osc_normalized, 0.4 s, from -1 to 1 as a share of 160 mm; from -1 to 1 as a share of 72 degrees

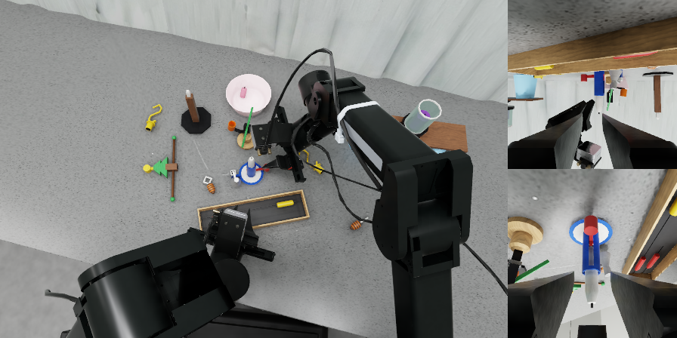R 416 6 83, -21 60 -77, -95 -31 1, 36. L 288 43 86, 92 -16 -35, 17 98 -1, 24. Camera 133 12 743, 36 2 -93, 11 -99 2

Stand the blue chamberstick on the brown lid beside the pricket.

[-0.012, 0.040, -0.052, 0.000, -0.001, -0.003, 0.13, 0.000, 0.001, -0.005, 0.002, 0.001, 0.000, 0.45]
